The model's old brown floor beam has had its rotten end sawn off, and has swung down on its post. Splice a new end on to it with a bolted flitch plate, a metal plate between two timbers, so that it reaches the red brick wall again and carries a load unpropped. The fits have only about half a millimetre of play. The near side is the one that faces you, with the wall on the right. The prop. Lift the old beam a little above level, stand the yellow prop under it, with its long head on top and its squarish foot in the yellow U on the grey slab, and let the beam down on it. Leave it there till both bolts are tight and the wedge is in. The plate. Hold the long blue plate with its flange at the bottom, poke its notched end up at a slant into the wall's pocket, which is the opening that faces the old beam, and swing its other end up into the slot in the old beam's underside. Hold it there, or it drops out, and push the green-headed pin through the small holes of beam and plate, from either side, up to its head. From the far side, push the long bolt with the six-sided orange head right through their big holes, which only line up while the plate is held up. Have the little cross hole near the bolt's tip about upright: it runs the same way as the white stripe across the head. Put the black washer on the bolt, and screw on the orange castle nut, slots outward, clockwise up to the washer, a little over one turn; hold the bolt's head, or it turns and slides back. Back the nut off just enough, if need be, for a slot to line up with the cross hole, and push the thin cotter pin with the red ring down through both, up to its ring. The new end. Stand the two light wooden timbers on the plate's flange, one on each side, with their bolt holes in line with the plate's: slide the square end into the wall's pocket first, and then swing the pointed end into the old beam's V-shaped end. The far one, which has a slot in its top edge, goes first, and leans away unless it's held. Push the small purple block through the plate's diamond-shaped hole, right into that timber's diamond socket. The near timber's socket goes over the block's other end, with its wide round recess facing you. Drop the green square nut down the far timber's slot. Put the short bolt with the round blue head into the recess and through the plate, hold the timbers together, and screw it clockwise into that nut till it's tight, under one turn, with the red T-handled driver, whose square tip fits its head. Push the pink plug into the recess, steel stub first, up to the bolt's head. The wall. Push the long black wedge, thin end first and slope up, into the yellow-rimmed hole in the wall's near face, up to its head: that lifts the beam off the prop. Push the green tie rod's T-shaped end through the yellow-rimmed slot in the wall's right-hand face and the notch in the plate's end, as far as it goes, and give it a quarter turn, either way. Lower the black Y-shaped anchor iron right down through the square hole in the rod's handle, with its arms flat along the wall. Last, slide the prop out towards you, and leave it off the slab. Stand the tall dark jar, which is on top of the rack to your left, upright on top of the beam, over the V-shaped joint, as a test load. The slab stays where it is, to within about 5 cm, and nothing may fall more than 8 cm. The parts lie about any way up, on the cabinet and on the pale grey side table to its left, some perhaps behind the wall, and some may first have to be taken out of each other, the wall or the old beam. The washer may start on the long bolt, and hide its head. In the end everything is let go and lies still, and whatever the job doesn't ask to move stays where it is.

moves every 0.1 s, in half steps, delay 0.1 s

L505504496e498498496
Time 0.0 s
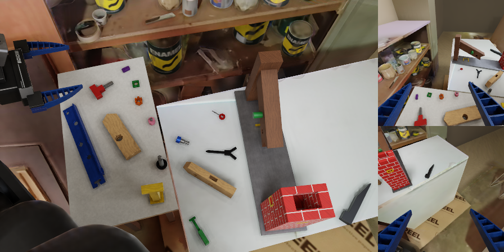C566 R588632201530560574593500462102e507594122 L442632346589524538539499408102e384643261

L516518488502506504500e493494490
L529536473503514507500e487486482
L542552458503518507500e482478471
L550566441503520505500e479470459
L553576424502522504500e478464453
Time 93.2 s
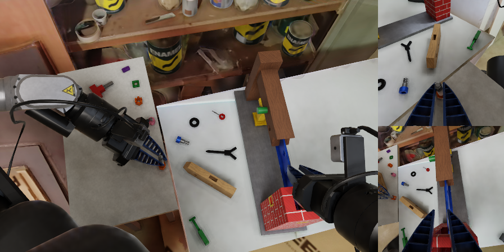C566 R553643294474571565595531504022e578579185 L486681309574558465457500410011e380609312

R506452490525524548500
R503466488523526549500
R498472487522528547500
R493482486519532544500
R490490487516534543500
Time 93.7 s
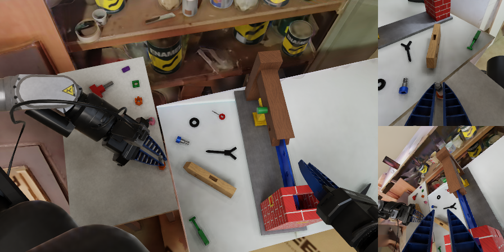C566 R553632292469540586572569494022e576584169 L486681309574558465457500410011e380609312

R479498492510538544513e487526464
R473502499504540542513
R463506506496532533507
R460512510487526528500
R462504518483516519500
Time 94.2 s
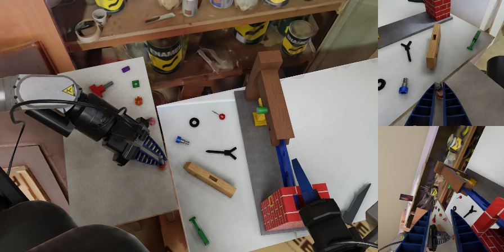C566 R548634293488533594538589474034e575584167 L486681309574558465457500410011e380608312

R460500523481508516500
R461498530480506514500 L500476500501500497490
R457500531477504513500 L502450499
R455502530476502514500e499442582 L516438506510506475490
R455502532474502515500 L527438511516510455490
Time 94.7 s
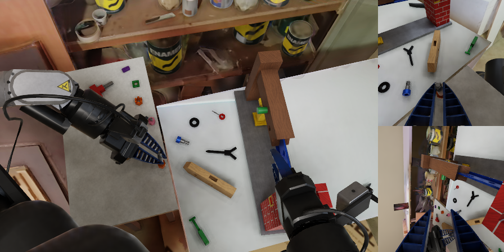C566 R537637299487551585520585452034e576572185 L487673309577553464454507411011e380609310

R456508534472504515500 L532442516515508448490
R453510536470504516500 L535442519516510446490
R446514535469502519500 L537442518518510445490
R445514537469502519500e462458589 L537440518518510445490
R442520536466504521500e462478589 L536440516516510444490
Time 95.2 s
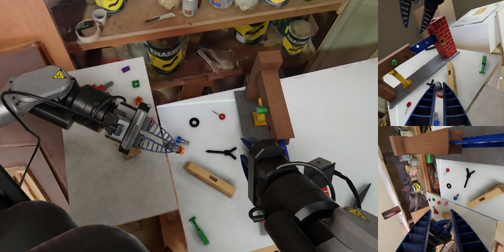C566 R524642305479571567502569428034e570560207 L495658312590517460457543421011e383628300

R432522539462508527500 L537440518517510443490
R432520539464508528500e484538583 L531450514514508456490
R434520538466508527500e493562574 L526460512511506466490
R460510523484504517500 L514478507507504481490
R489502510 L506492504
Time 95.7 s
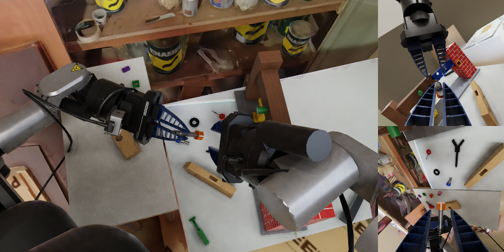C566 R511647313467581548486546412034e566564223 L502647314588490454470564429011e395641299

hold
hold
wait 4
R491514509501500502500
R484528517500502504500
R484532517
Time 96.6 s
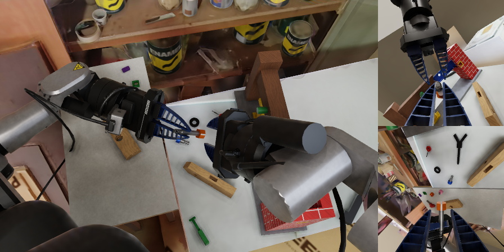C566 R509649315465580548485546413034e566566226 L502647314588490453470564429011e396642300

R489528514499502503500
R491524513e498524514
R493522512
R494510507
hold
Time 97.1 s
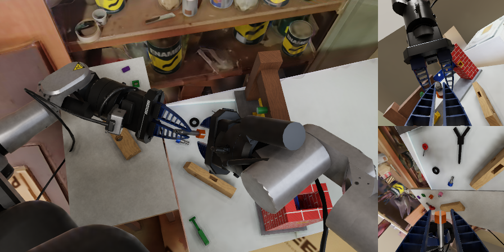C566 R507655317465580548483545412034e564571230 L502647314588489453470564429011e396642300

R501500502502500499466
R501500502502500499466
R499500498500500500481
R499500498500500500482
R499500498500500500482
R499500498500500500482
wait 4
L501500502500500500514
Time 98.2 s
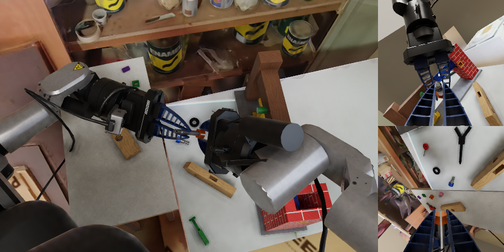C566 R507655318465580549483546413019e564571230 L502647314588489453470564429011e396642300

L501500502500500500513
L500500500500498500510
hold
hold
hold
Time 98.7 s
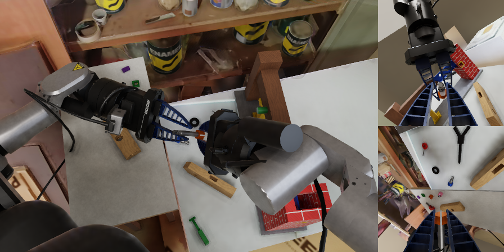C566 R506655317465580548484546413019e564570230 L502646314588489454471565429023e395642300

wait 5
R529490504501500493490 L479504512
R554480507503502488490 L456506523
R587468516504504480490 L469512528508498498500
R605464517506504475490 L491514524517496494500
R620464521507506472490e518500472 L549514510533494491500
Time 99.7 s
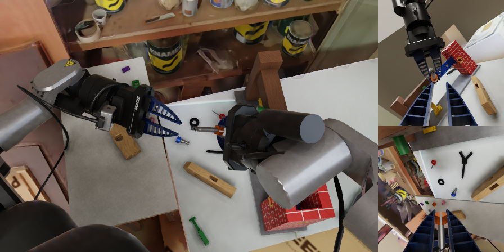C566 R523649320477583551488550414019e566568226 L496649319589490455473570433023e397642300

R623474517506504471490e518510476 L595518499547492487500e545518516
R620482516505504473490 L616514492551492482537e560524516
R622488515505506473490 L616518492552490484537
R627498515505506473490 L617516491552490484524
R628504513505504473490e514526491 L617516491552492484506
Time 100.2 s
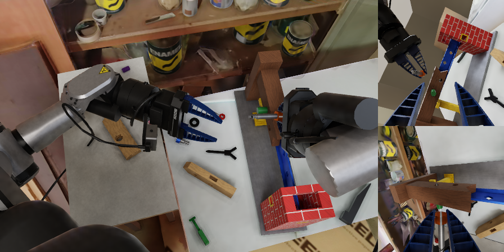C566 R555644325501583556500556417019e569569222 L524655319592499462489596473059e410647302

R627514511503506474490e514538493 L607514492544492486500
R622522511502506477490 L597510490539492488500
R574560507502504486490 L574506487523496493500
R530596503501502493490 L557500484507500497500
R490590494 L549502486
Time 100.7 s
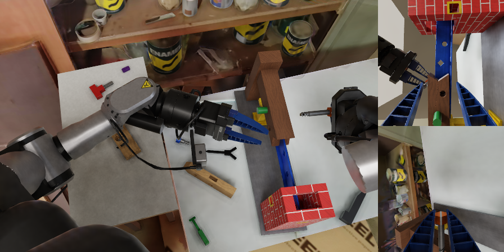C566 R579655328518579559508559420019e571576221 L546658316594502467498600500059e425652302

R476558491e504536505 L549500481
R479526497e504524500 L536494487
R486514498 L523490492
R496502500 L512490497
L505488496
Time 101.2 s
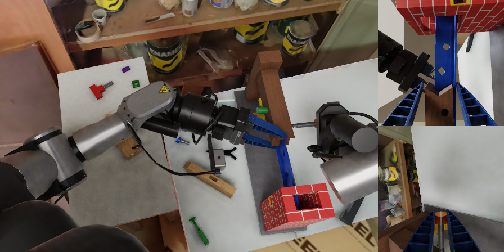C566 R577662327518579559508558419019e571581223 L554657314594502467499600500059e431652302

L501490497
L500494500
hold
hold
R496502500
R493502499
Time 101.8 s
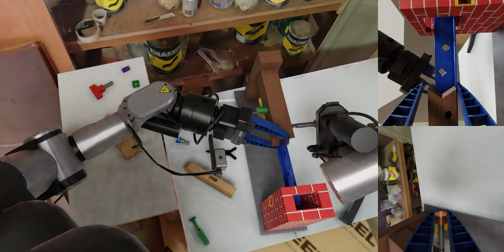C566 R577662327518579558508558419019e571581223 L554656314594502467499600501059e431652302

R493500499
R496500500
R498500501
R496498500
R496498500
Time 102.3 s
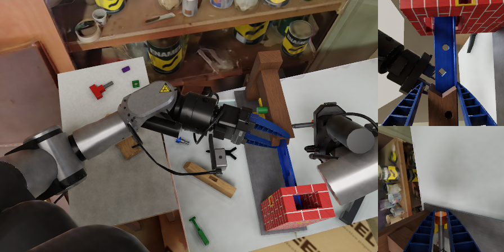C566 R575662327518579558508558419019e571582223 L554656314594502467499600501059e431651302

R496498500
R496500500
R496500500
R493500499
R491500500
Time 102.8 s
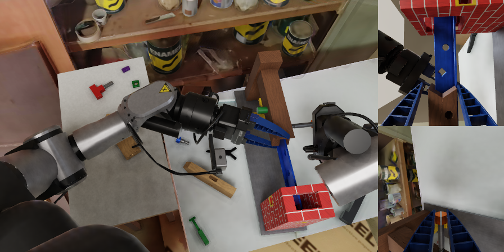C566 R574662327518579558508558419019e571581223 L554656314594502467499600501060e431651302

R493500499
R496500500
R495500498
R493500499
R493500499
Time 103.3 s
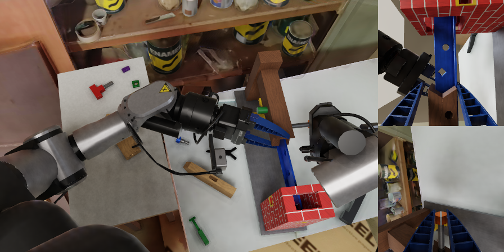C566 R573662326518579558508558419019e571581223 L554656314594502467499600501060e431651302

R493500499
R493500499
R496500500
R496500500
R495500498
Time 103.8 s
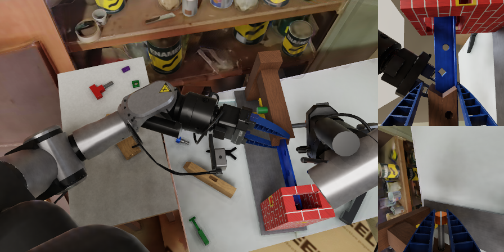C566 R572662326518579558508558419019e571581223 L554656314594502467499600501060e431651302

R493500499
R493500499
R493500499
R496500500
R493500499
